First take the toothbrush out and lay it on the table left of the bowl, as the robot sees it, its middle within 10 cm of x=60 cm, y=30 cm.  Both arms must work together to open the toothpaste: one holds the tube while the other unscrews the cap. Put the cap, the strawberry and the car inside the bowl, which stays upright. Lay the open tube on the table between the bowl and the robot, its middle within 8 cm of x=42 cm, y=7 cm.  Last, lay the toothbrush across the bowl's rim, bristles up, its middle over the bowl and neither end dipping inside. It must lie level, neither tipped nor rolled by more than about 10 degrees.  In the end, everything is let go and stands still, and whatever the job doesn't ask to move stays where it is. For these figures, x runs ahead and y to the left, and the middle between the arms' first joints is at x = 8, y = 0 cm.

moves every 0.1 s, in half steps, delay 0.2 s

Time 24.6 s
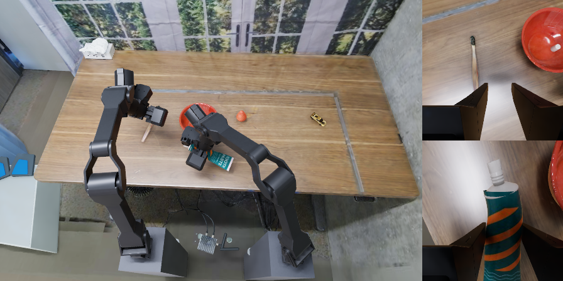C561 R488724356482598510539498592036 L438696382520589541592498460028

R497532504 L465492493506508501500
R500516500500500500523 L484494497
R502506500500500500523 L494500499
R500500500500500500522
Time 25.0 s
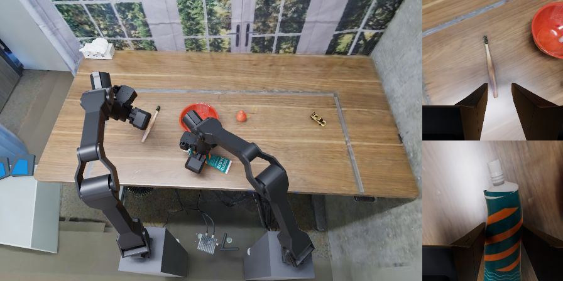C561 R487731357481598510539498592036 L430695381523587544589500455028

hold
hold
hold
hold
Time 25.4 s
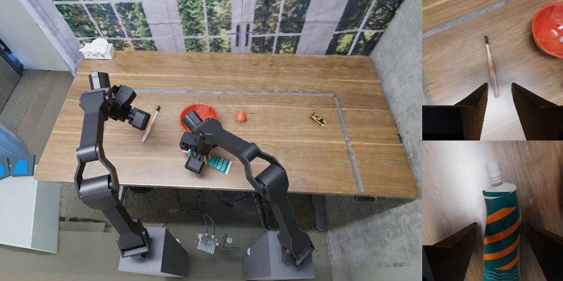C561 R487731357481598510539498592057 L430695381523587544589500454028

R502484498
R503466496
R505438495502504500500
R509420496504508503500
R530428502505508503500
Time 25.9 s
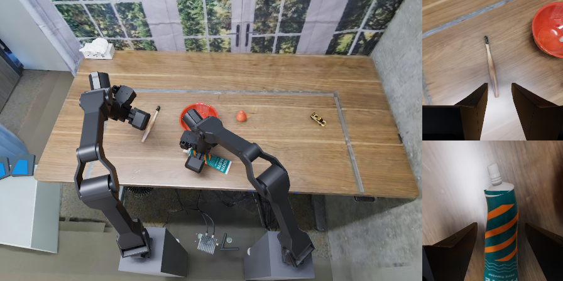C561 R488725356481598510539498592057 L430695381523587544589500454028

R549442510504508503500
R585470523504510503500
R610488532505512503500
R625502537505512503500
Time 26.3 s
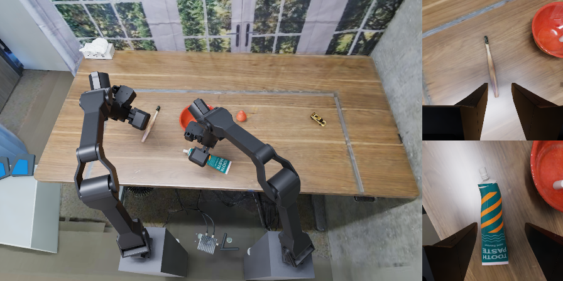C561 R497713358480597515545496589057 L430695381523587544589500454028

R627504539507512504500
R627502537507514504500
R629502538505514503500
R629500540505514503496
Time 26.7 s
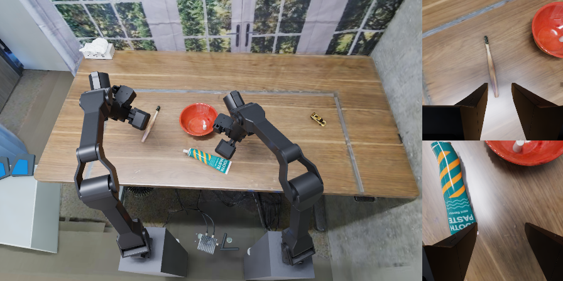C561 R522713366479595521553493584057 L430695381523587544589500454028

R629502538505512503500
R627500537507512504500
R627502537507512504500
R627500537507514504500
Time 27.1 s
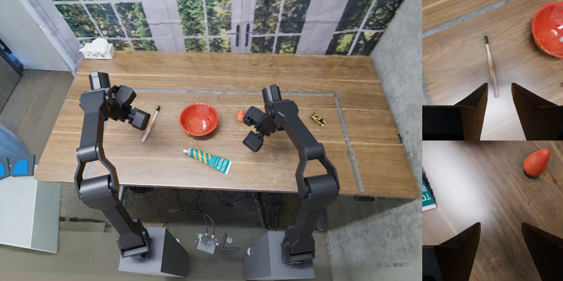C561 R548713374478594527561492579053 L430695381523587544589500454028

R629500540505514505500
R629498538505514505500
R627498537507512504500
R627498537507512504500
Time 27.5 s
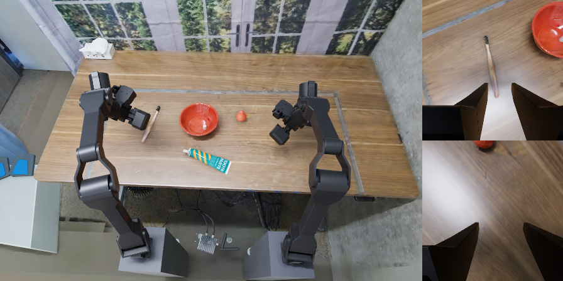C561 R570713381478592532568491573053 L430695381523587544589500454028

R625500537505512503500
R623498537505512503500
R619498536505512503500
R598498530505510503500
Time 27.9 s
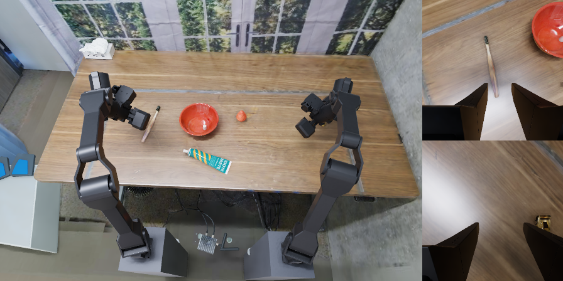C561 R598714389479590538576490565053 L430695381523587544589500454028

R581498524505508503500
R554500517504506503500
R538500512
R519500506
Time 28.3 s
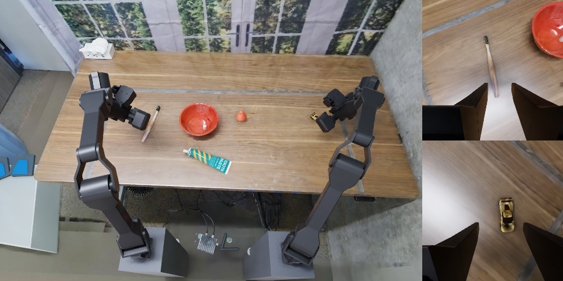C561 R615714394479588542580490560053 L430695381523587544589500454028

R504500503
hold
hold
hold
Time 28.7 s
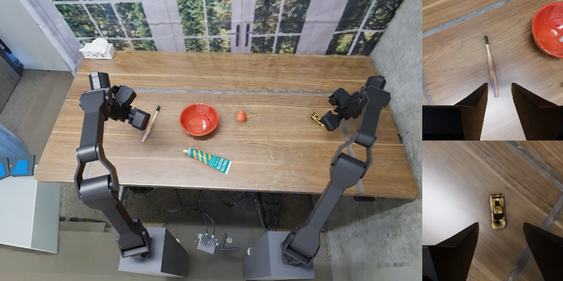C561 R617714395479588542580490559053 L430695381523587544589500454028

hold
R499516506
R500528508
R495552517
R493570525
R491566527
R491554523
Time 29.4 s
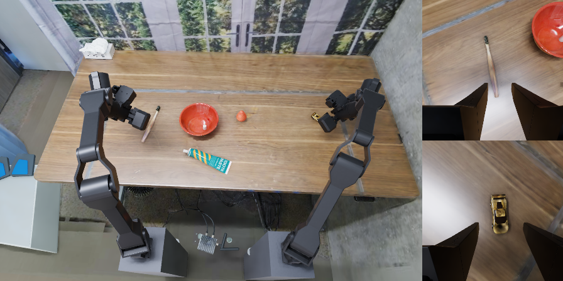C561 R617721397479588543580490560053 L430695381523587544589500454028

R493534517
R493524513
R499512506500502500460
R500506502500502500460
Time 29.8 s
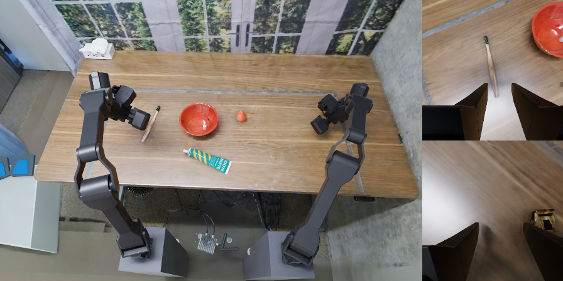C561 R615731401479588542580490560053 L430695381523587544589500454028

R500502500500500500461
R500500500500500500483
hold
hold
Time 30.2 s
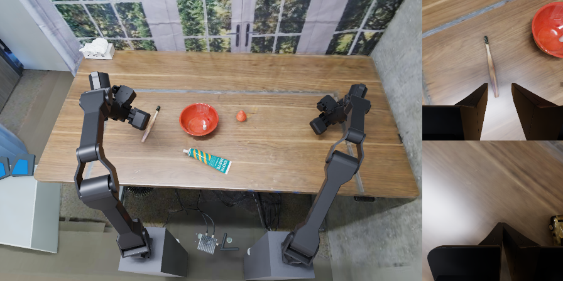C561 R615732402479588543580490559000 L430695381523587544589500454028

hold
R501482496
R504464491
R504458491504520503500
R506460491505542505500
R506464491509564508500
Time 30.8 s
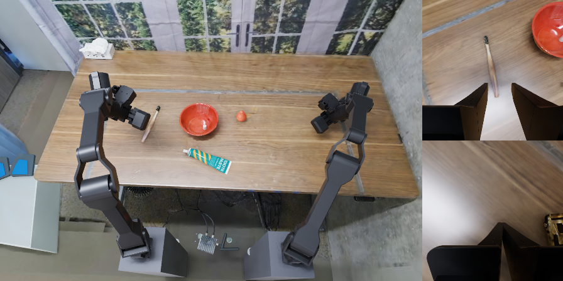C561 R615728401480588543581490558000 L430695381523587544589500454028

R506462491509574508500
R510460492509576508500
R512462492509576508500
R522470500511576508540
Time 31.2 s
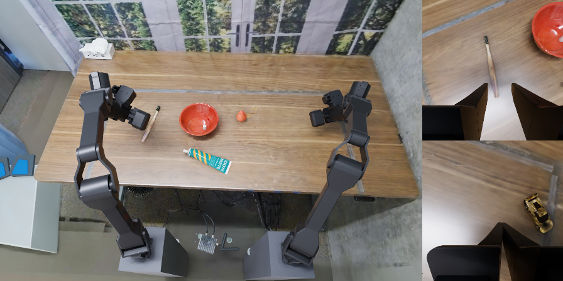C561 R617720399499585553598491517000 L430695381523587544589500454028

R531478508511578508540
R536490515509576508540
R533502519509572508540
R527506516507562505538
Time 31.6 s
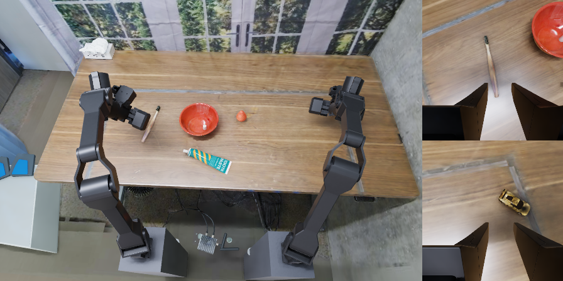C561 R622713401528582551590496458049 L430695381523587544589500454028

R522508514505550505528
R516504511505534503506
R511504506504524503500
R506504501502512502500
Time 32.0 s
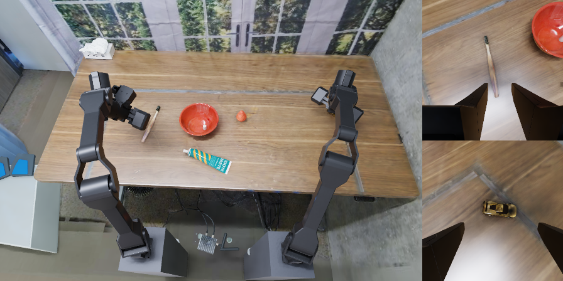C561 R626715403541581542572499430087 L430695381523587544589500454028

hold
hold
hold
hold
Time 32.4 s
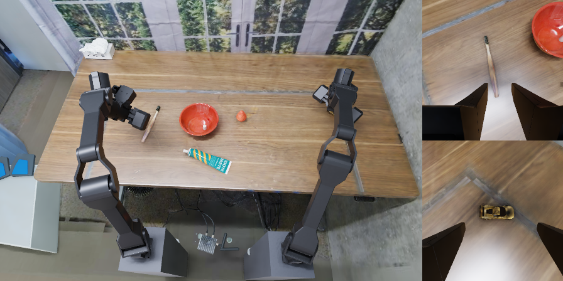C561 R628715404544581539566501425086 L430695381523587544589500454028

R503516505
R510530510500502498500
R519550518
R526564523500504498500
R528560524
R524548521
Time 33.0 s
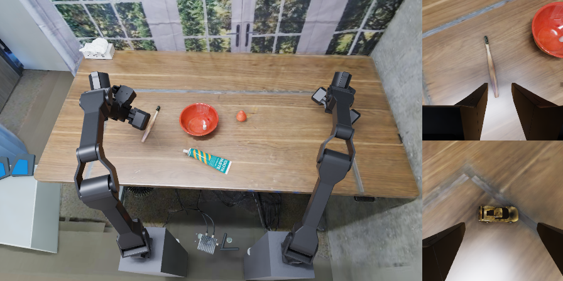C561 R630722406545580539565500424086 L430695381523587544589500454028

R519530516
R514520511
R507508507500500500460
R503502505500500500460
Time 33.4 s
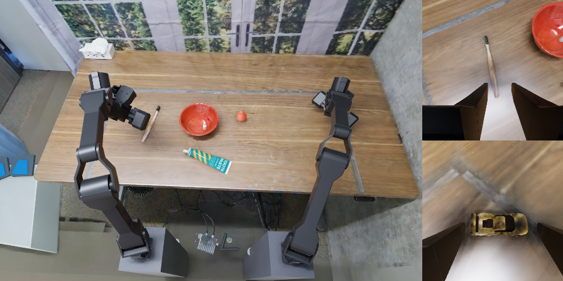C561 R634732410546580538564500423086 L430695381523587544589500454028

R502500500502500500460
R502500500502500500460
R500500500500500500460
R500498500500500500460
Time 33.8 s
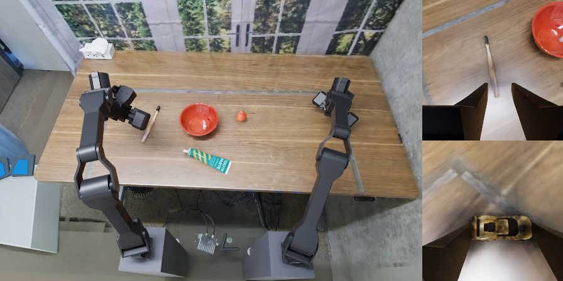C561 R635733411545580539564500423066 L430695381523587544589500454028

hold
hold
R496482497
R493464495500496500490
R490430490498488500490
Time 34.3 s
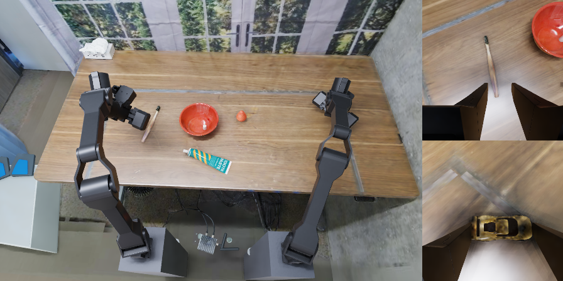C561 R635732410545580538564500423066 L430695381523587544589500454028

R484406487498480500490
R468400486498476498490
R452406484498476498490
R419442488498476500490
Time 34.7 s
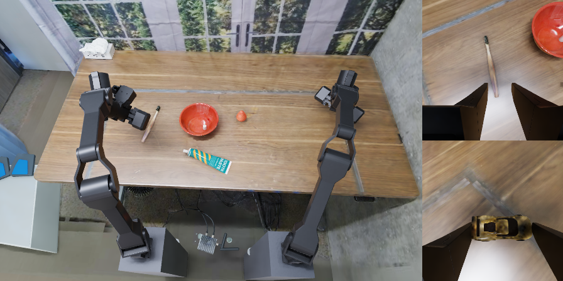C561 R632718408541581542571500430066 L430695381523587544589500454028

R390472490498474502490
R371494493496472499490
R363502493496470499490
R363500491498470500490
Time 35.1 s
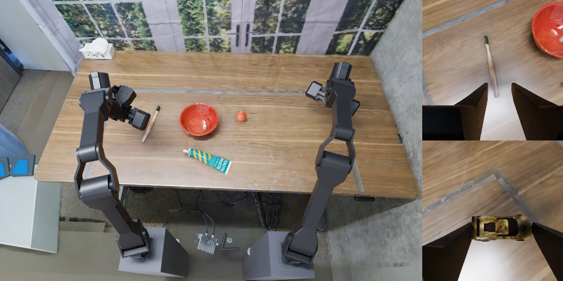C561 R612708406532582548584499445066 L430695381523587544589500454028

R361502491498470500490
R363500491498470500490
R363500491498470500490
R361500491498470500490
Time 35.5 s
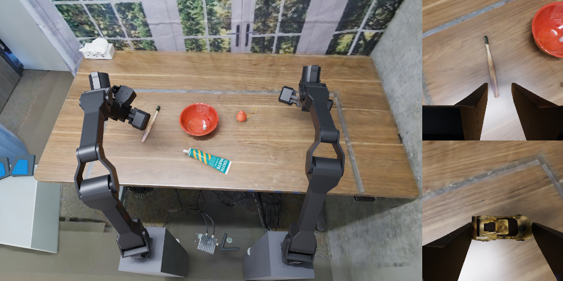C561 R584707404522582552593498464066 L430695381523587544589500454028

R363498491498470500490
R363498491498470502490
R363500491498470502490
R361500491498470500490
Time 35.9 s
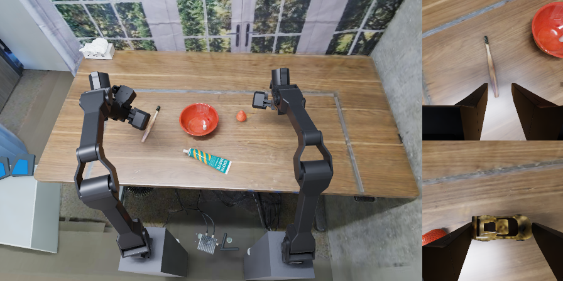C561 R557707402511583554599498484066 L430695381523587544589500454028

R361498491498470500490
R361498491498470500490
R363498491498470500490
R363496491498470500490
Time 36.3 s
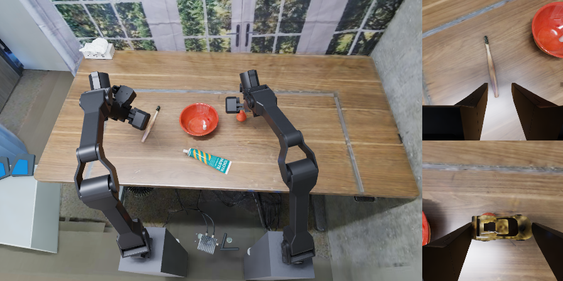C561 R532707401500584554600498503066 L430695381523587544589500454028

R363498491498470500490
R365496490498472500490
R369498491498472500490
R393518495502476502490
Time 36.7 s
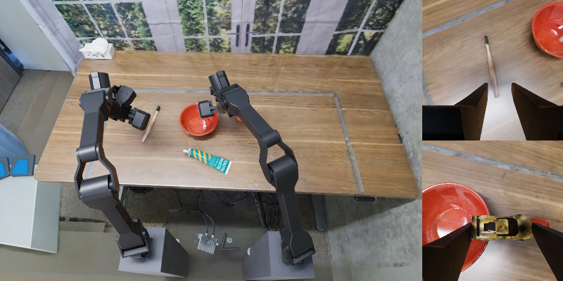C561 R505707399490585552597498523066 L430695381523587544589500454028

R416536502505478505490
R455564511500480500490
R477582516496480497490
R491574513496488497490
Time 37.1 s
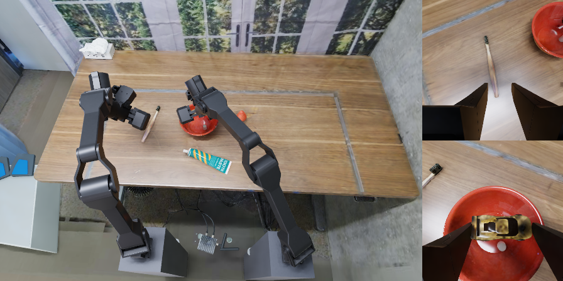C561 R485713398480584550592499539066 L430695381523587544589500454028

R496560507
R497538504
R500528500
R500514500500500500514
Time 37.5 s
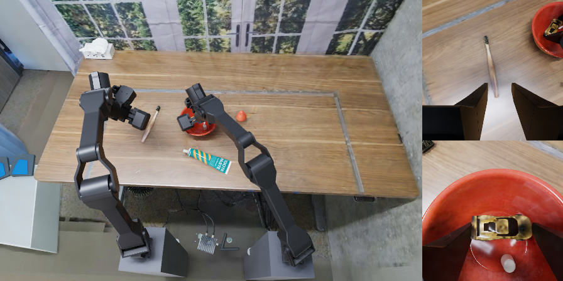C561 R484727400477586546589499546066 L430695381523587544589500454028

R502506500500500500513
R500498502500500500512
hold
hold
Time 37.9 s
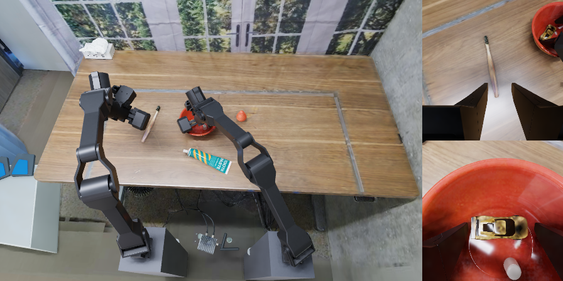C561 R484729400477586546589499546079 L430695381523587544589500454028

hold
hold
hold
hold
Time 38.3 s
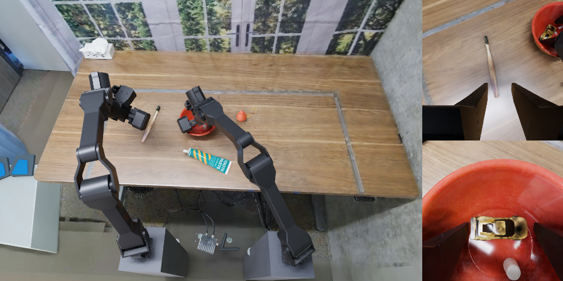C561 R484729400477586546589499546078 L430695381523587544589500454028

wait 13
R501480494
R504464489
R512438482500504500500
R514422478500508500500
R544436482498510500500
R567452489498512500500
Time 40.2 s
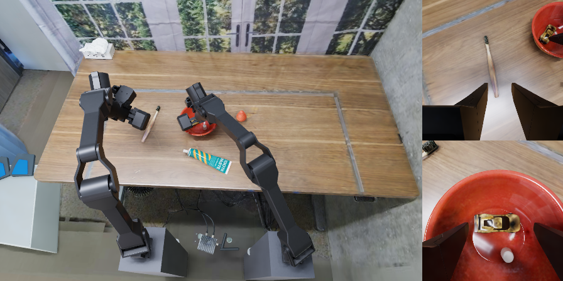C561 R485719397479586546590499544078 L430695381523587544589500454028

R608480501498514500492
R629496507498516500492
R637502511498516500500
R635502510496516499500
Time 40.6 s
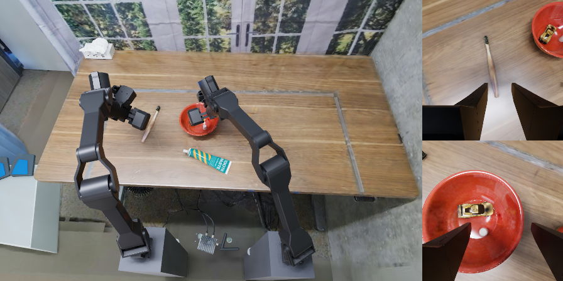C561 R504712397483587547594499535067 L430695381523587544589500454028

R613500506496514499500
R593500506498512500500
R562500504500508500500
R544500503
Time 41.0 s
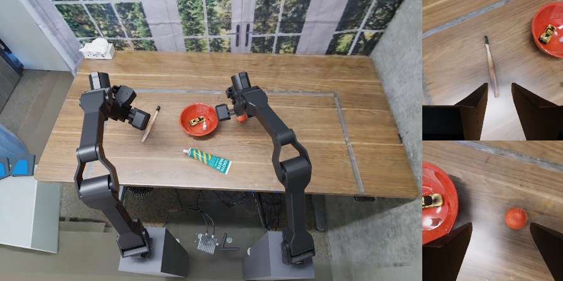C561 R527712398488588547597500525069 L430695381523587544589500454028

R520500502
R508500500
hold
hold
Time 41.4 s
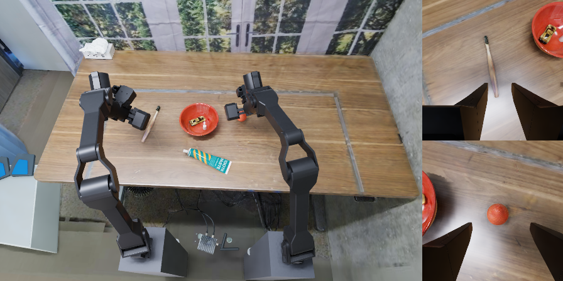C561 R533712399489587547597500524069 L430695381523587544589500454028

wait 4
R499516504
R498530510
R497554518
R495572524
R495566526
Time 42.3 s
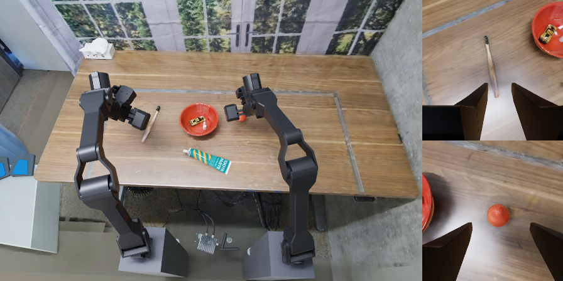C561 R532716400488587547597500524069 L430695381523587544589500454028

R495554524
R496536520
R497524514
R496512507500502500460
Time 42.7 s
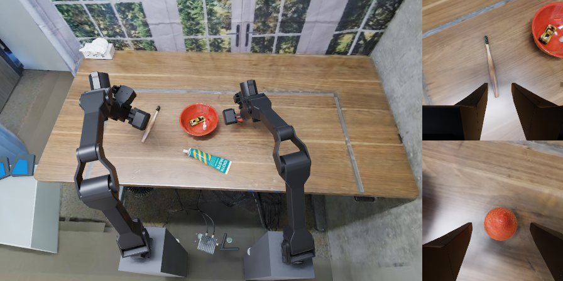C561 R531728404488588547597500524069 L430695381523587544589500454028

R499504504500502500460
R502500502500500500460
R502500500500500500463
R500502500498500500464
